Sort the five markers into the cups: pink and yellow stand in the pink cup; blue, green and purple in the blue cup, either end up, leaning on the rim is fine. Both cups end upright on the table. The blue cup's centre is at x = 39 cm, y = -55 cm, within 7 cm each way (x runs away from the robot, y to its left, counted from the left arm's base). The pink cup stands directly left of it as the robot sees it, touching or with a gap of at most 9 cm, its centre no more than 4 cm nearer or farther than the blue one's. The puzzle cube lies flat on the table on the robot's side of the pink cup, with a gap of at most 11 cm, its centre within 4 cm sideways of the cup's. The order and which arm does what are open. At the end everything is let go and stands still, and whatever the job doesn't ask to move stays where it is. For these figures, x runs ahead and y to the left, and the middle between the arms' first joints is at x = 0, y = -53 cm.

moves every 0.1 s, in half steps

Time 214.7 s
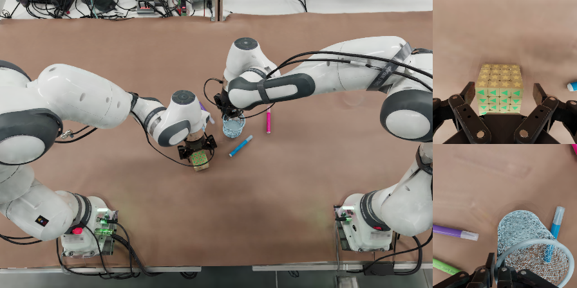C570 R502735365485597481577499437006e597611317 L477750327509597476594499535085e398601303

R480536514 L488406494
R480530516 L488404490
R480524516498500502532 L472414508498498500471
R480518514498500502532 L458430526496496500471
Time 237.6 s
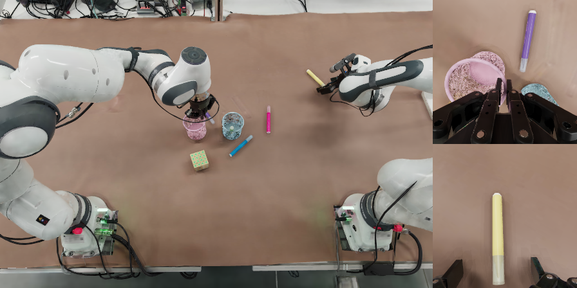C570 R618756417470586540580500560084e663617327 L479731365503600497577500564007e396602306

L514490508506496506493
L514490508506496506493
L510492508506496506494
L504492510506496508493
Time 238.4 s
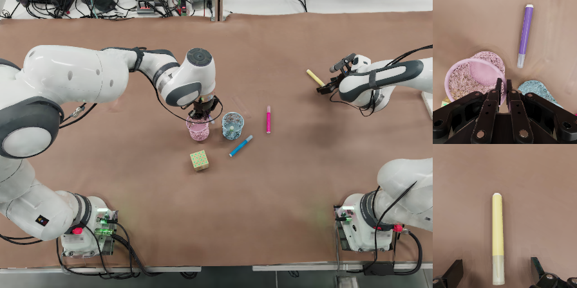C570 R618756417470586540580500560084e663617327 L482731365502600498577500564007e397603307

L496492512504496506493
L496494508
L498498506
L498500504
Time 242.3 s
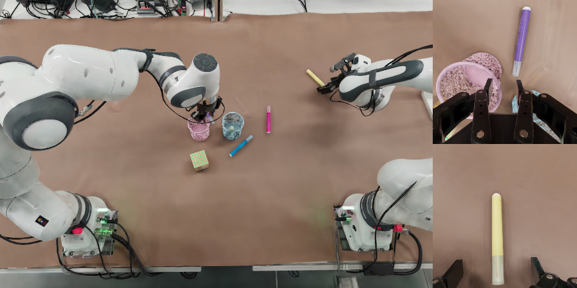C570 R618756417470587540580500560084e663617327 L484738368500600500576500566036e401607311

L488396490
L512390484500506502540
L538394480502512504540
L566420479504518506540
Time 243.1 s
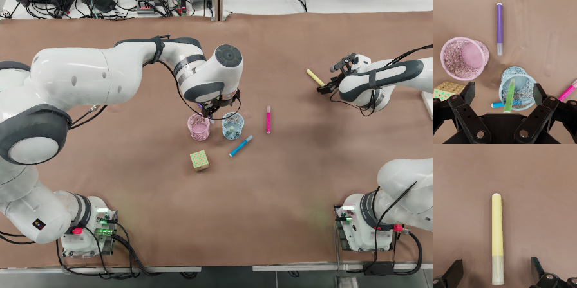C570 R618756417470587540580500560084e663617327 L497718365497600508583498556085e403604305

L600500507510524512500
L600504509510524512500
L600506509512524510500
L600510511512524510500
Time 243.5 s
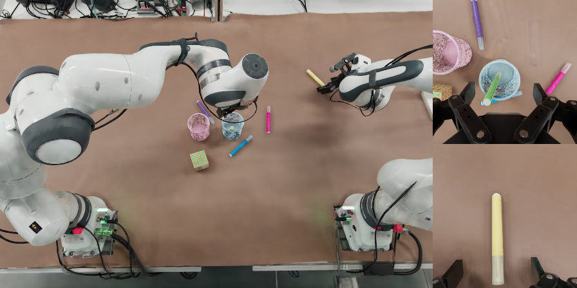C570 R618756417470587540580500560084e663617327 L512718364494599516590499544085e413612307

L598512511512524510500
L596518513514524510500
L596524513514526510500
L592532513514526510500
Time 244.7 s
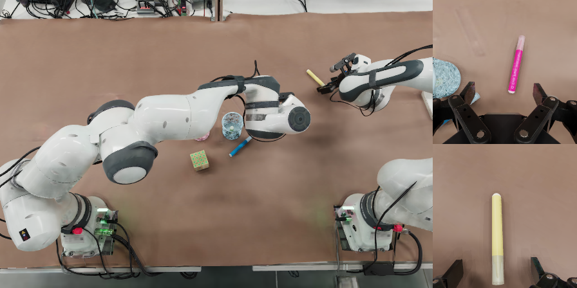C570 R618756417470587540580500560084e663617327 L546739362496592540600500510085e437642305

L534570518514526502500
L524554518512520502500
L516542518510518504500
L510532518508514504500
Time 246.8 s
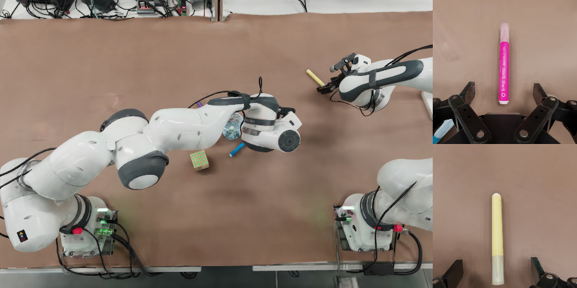C570 R618756417470587540580500560084e663617327 L550755364503587550600500493085e441651304

hold
hold
R500500500500502500460 L500502502500502502460
R500500500500502500460 L500502500500500500460
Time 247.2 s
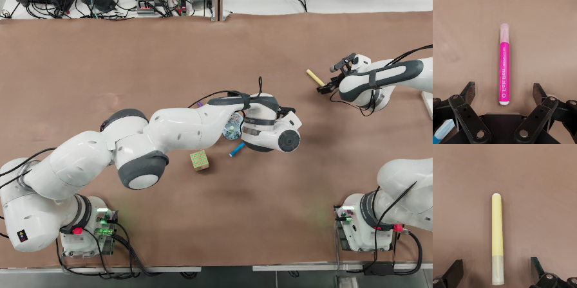C570 R618756417470587540580500560076e662617327 L550755365503587550600501492076e441651304

R500500500500500500460 L500502500500500500460
R500498500500500500460 L502502500500500500460
R500498500500500500460 L502502498500500500460
R500498500500500500460 L502500498500500500460
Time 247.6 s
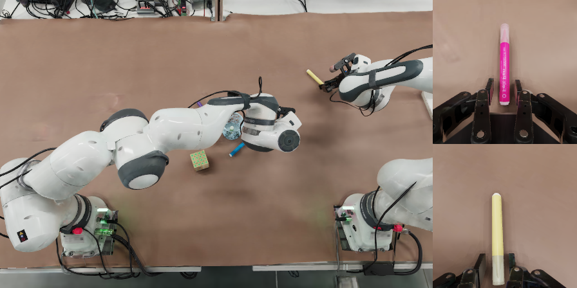C570 R618756417470587540580500560023e662617327 L550755365503587550600501492024e441651304

R500498500500500500469 L502500498500500500468
R500500500500500500484 L502500500500500500484
R500500500500500500485 L502500498500500500486
R500500500500500500485 L502500498500500500486
L502500498500500500486
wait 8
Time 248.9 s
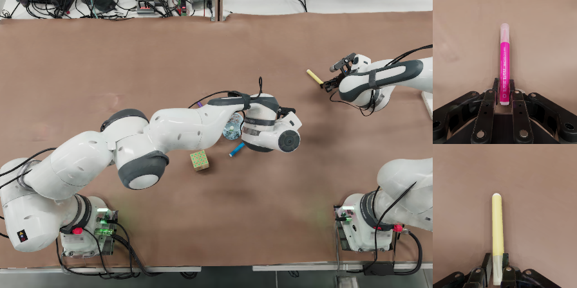C570 R618756418470587540580500560015e662616327 L551755365503587550600501492014e441651304

R500482500 L498482500
R500464500 L498466500
R484444488496504498490 L496432500494494500490
R468430474494506496490 L490404498488488502490
R454430456486512492490 L480386496474480502490
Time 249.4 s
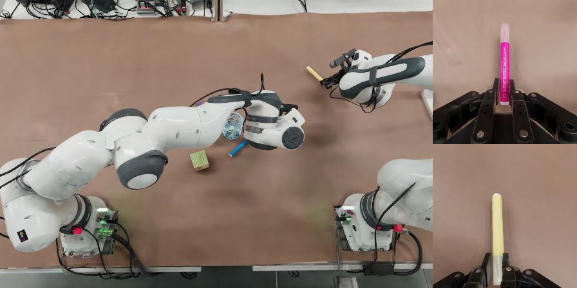C570 R615750418471587539581501558015e658612324 L551748365502587549600500495014e441650304

R444434440480516486490 L474382490464472502490
R458452448484514486490 L476414490468478500490
R458452448484516484490 L472424488466478498490
R460456448482520484490 L468430480462474496490
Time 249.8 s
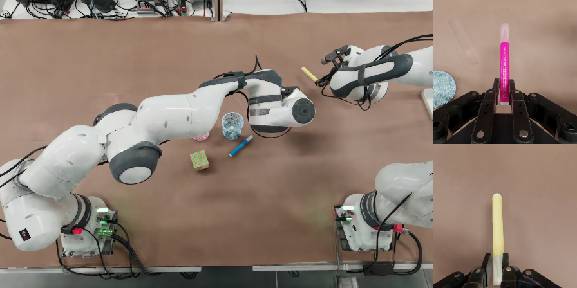C570 R606742412478592533585502553015e642602317 L549734366497593537600500508014e438646306

R478472456486516488490 L472450476468480498490
R470468456484516488490 L466436478466478496490
R462470450482518488490 L460428474462474494490
R476482458484514490490 L466440472468480494490
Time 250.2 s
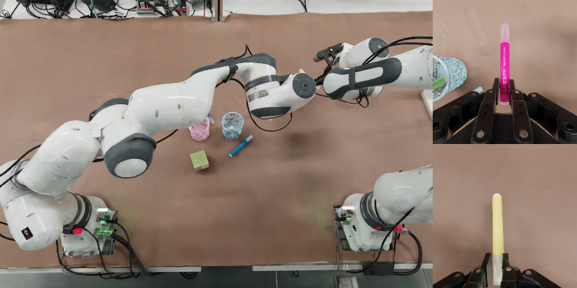C570 R600738407485595527589502546015e630597309 L545727365495597524598500519014e436643308

R468478458482514488490 L456432474466478492490
R464476454480514488490 L448428470464474490490
R478486466484510490490 L452444468470478494490
R470480466482512490490 L438442468468476492490
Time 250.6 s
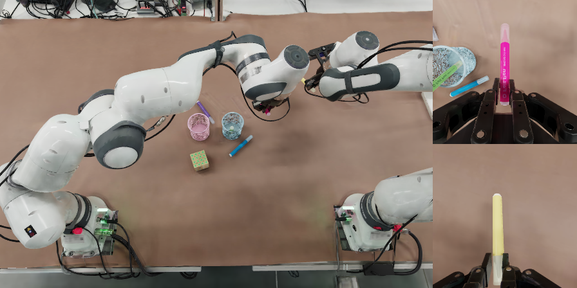C570 R592733399491598518593502537015e626595302 L540717366498600508595499530014e431637313

R466478464480512488490 L430438461466472490490
R476486472484510488490 L438452460472476492490
R466482472482510488490 L426448463470472492490
R460480466478514490490 L420448461468468488490
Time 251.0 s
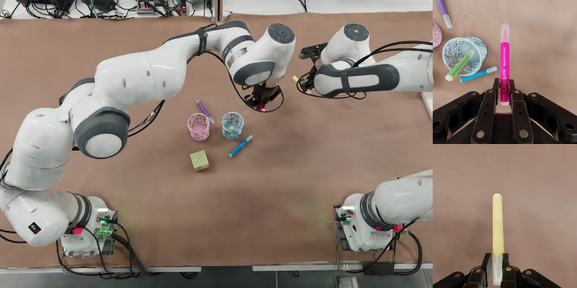C570 R586729394495600509595502530015e624594299 L533710364503600494592500540014e423629316

R450476458474516488490 L414448457466464484490
R440472456474518490490 L404448461466462482490
R434470455472518490490 L394452461466460482490
R434472453472518492490 L388456461468460482490
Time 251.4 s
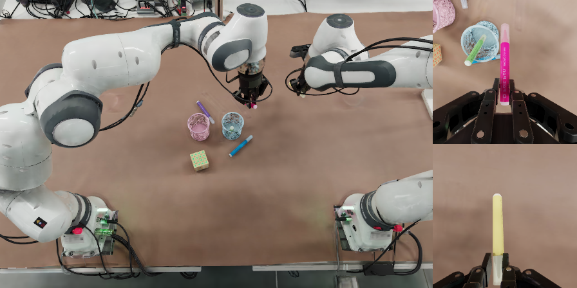C570 R577723386501600495598500520015e622593298 L523703362515596478584499554014e411618317

R432474455470518494490 L386464459470460482490
R428476455470520498490 L384470459470462480490
R424480455468522500490 L382478461472462478490
R420484457468522502490 L380482465474462476490
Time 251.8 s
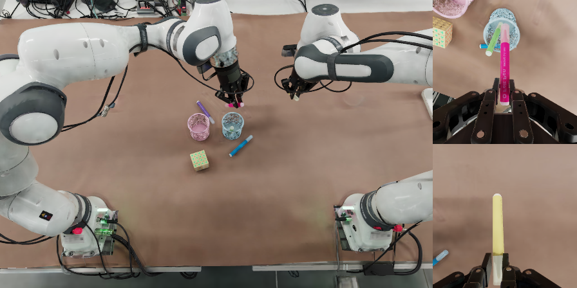C570 R568715377504598482600498509015e620594297 L511697360530589466574500567014e397606313

R418490459466522502490 L378492467478462476490
R416494461464522504490 L378498469478460476490
R414496463464522504490 L380510471482460476490
R414496463464522504490 L384520475482460476490
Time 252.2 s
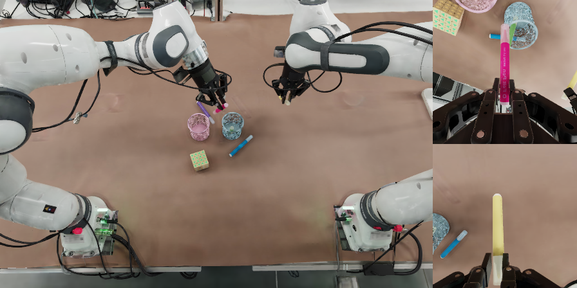C570 R559710369501595469600498499015e619594299 L499696357545580460565501576014e388599306

R412494465464522506490 L404536479486462478490
R412494463464522506490 L420548483488464480490
R412492463464522508490 L444538490494472488490
R412492463466522508490 L460524494498478494490
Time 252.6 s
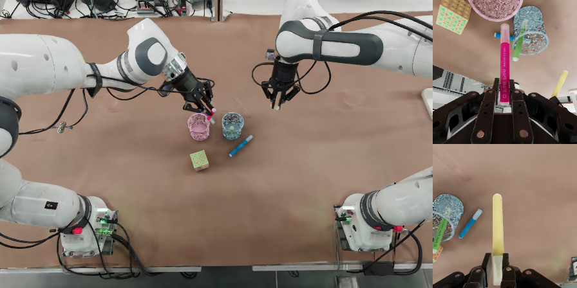C570 R546705360495588454599499487015e616597304 L489702354559571460555501584014e383595300

R412494463466522508490 L474506500502484498490
R418496465466522508490 L480494502502486498490
R436502480474516508490 L480492502502486498490
R444506486476514508490 L480494502502486498490
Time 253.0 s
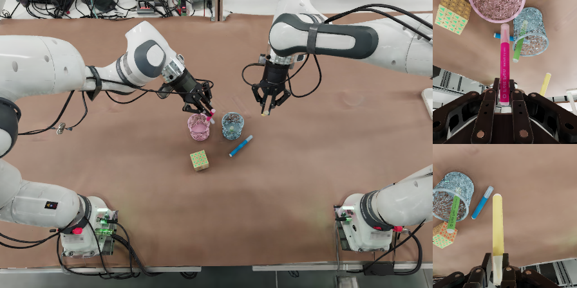C570 R536702353488582444598499478015e615598307 L489702354561570462553501585014e383595300

R450508490478514508490 L478498500502488500490
R452508490478514506490 L478500498502492502490
R454510492482512506490 L484500498
R464514498486508506490 L492500500
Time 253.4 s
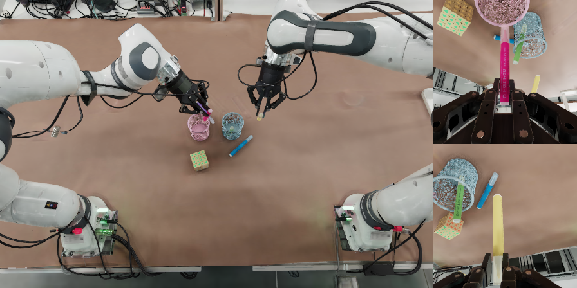C570 R531700350483577439596499473015e614599308 L486702354562571465549500587014e382594296

R468518500486508506490
R470520502486508506490 L504502502
R470520502486508504490 L506502502
R470522502486508504490 L506502502
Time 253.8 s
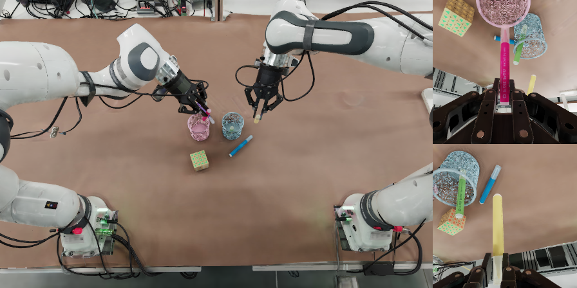C570 R529700348481575437596499471015e614599308 L486702354562571466549500587014e382593295

R470522502486508506490 L506502502
R470522502488508506490 L506502502
R474522508490506506490 L506502502
R480522510492506504490 L506502502
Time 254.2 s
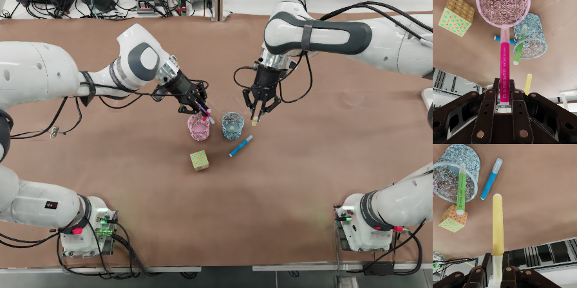C570 R527700346479573435595499469015e614600309 L486702354562571466549500587014e382593295

R482520512492504504490 L506502502
R484520514494504504490 L506502502
R484520514494504504490 L506502502
R484520514494504504490 L506500502
R486520514494504504490 L506500502
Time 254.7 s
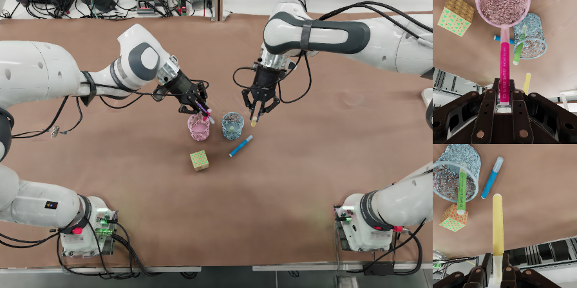C570 R526701346478572434595499468015e613600311 L486702354562571465549500587014e382594296

R488518514 L504500500
R492512510
R496504506
R500496502
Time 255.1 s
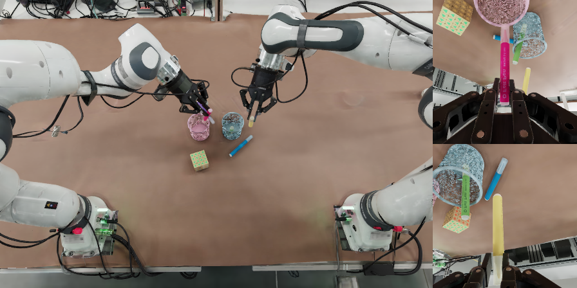C570 R524704348477570433594500467015e613603314 L486702354562570465549500587014e382594296

R502492498
R504494498
R506496496
R506496496
R508498496
R508498496
R508498496
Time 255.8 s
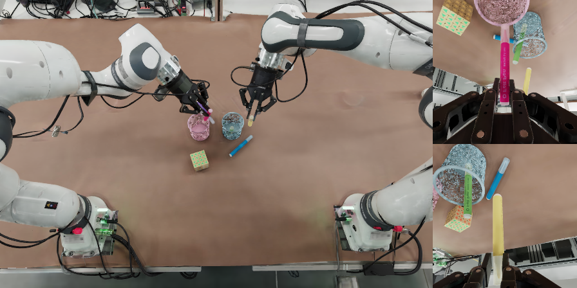C570 R524703348476570433594500467015e613603314 L487702354562570465549500587014e382594296

R508498496
R506500496
R506502496
R504502498
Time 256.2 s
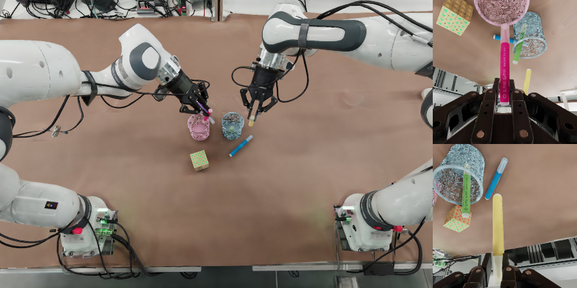C570 R524702348477571433594500467015e613602313 L487702354562570465549500587014e382594296

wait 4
L496514504
L492530506
L488554510
L484576514
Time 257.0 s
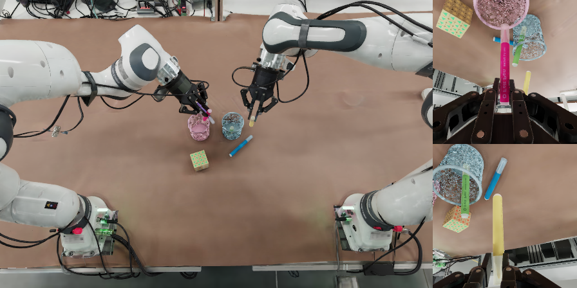C570 R525703348477571433594500467015e613602313 L486705355562571466549500587014e382594298

L484592514
L486598516
L488592514
L490584512
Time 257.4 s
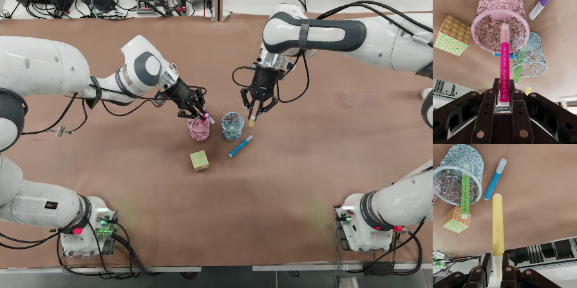C570 R525703348477571433594500467015e613602313 L483717357561571465549500587014e383597305

L492570510
L494560510
L496546508
L498538508
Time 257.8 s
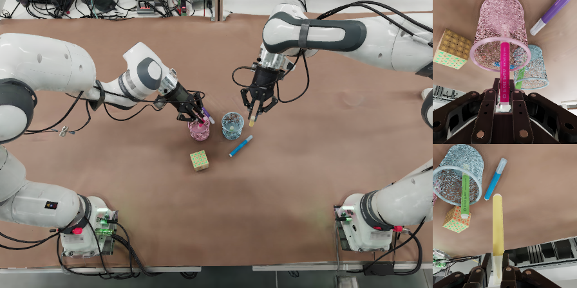C570 R525703348477571433594500467015e613602313 L481725358561571465549501587014e384600310

L502526506500500498518
L504516504500500498518
L506510504500500498518
L508508504500498498509
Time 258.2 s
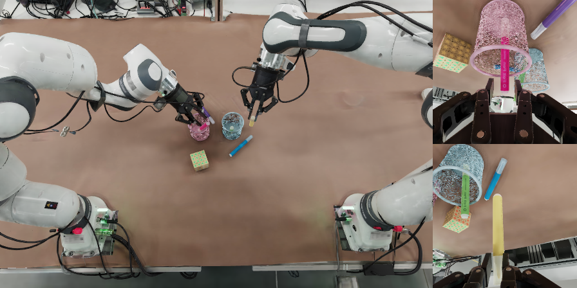C570 R525703348477571433594500467015e613602313 L480727358561571465550501587032e384601312

L508508504
L508508504
L508506504
L508504502
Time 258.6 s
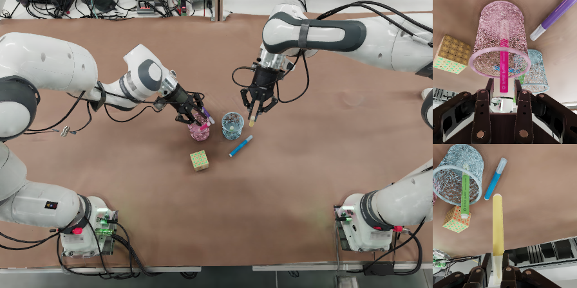C570 R525703348477571433594500467015e613602313 L480728358561571465549500587032e384601312

L508502502
L506500500
L504498500
R490476502
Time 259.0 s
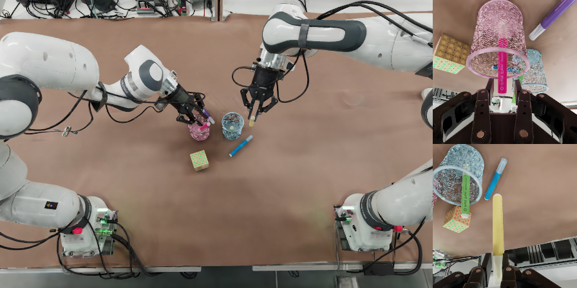C570 R525702348477571433594500467015e613602313 L481728359562570465549500587032e384602313

R480450502
R456436502 L498482498
R440430500 L496466498
R426440499 L490438500
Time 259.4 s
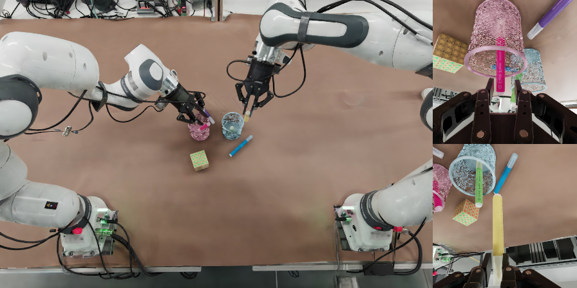C570 R518695349475572435595503467015e612602313 L482727359562570465549500587032e384601312

R418454499496500494490 L482412500500502500500
R438476500494500494490 L478420496
R436492504492500494490 L452430510498506506540
R432500509492500494490 L432446521498510508540
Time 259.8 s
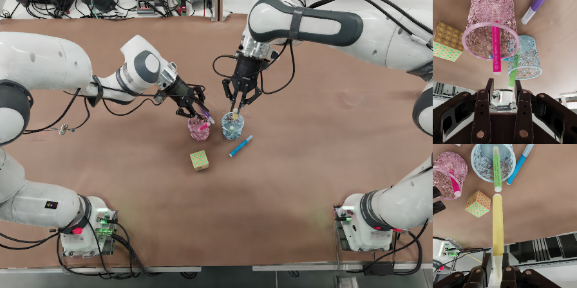C570 R508689348475572436594503467015e608604314 L482717361563569465551497586039e383599308

R422504513492500494490 L414462535498516510540
R412506515494500494490 L404472545498522510540
R410512515494498494490 L402478549498524510527
R410516517496498492490 L406484549500526510514
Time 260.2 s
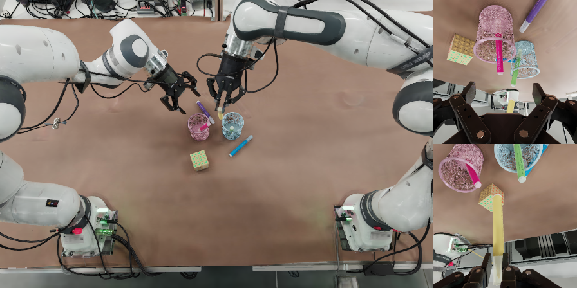C570 R494688349474570434594504466015e602611320 L471712368559570460558498581084e380599309

R414524519498498490490 L410492549500528510500
R414528523498498490490 L412500551500530508500
R418536523498498492490 L414504551498530508500
R418540525498498492490 L412506555498530508500
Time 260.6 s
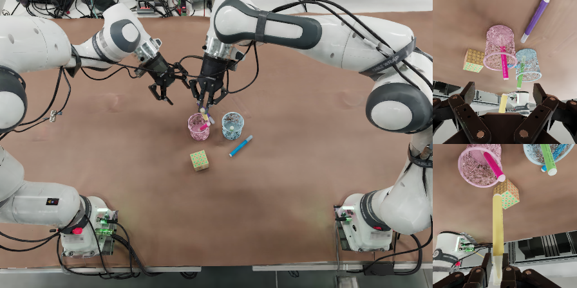C570 R480691349474570433594503467015e593620325 L460711375553572454568497573085e378601313

R426552527500500492490 L410506555498528508500
R434556527500500490490 L412504553498528508500
R456548526500500490490 L428504539498522508500
R474546526500500492490 L434504533498520508500
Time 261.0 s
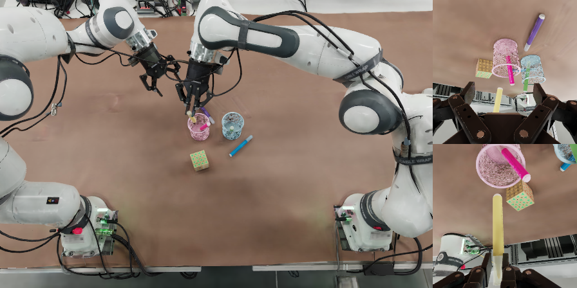C570 R470697349475570433595503468015e585632328 L451711383547572449575497566085e376605320

R488544526500502492490 L440504528500518508500
R498540524502502492490 L440504526500518510500
R504536522502502490490 L442504522500516510500
R508526518502502490490 L446504520498514510500
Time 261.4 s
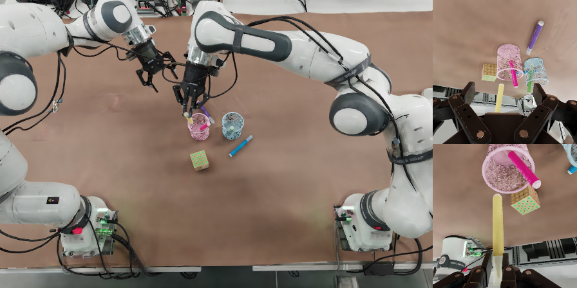C570 R467701351475569432595503468015e582637329 L447711387544573447579496561085e376607323

R508520516502502490490 L448504516498512510500
R510516516502502490490 L450504514498510508500
R512514516502502490490 L450504514498510508500
R514514516502502490490 L450504512498510510500
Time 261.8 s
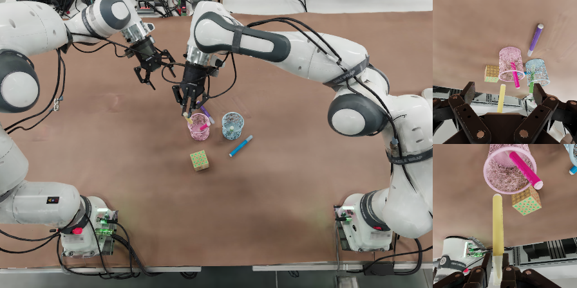C570 R467701351475569432595503468015e581638329 L445711389543573446581496559085e375608325

R514514514502500490490 L450504512498510510500
R510512512502500494490 L456504508498510510500
R504508508 L460504504498508510500
R500504502 L462504502498506510500
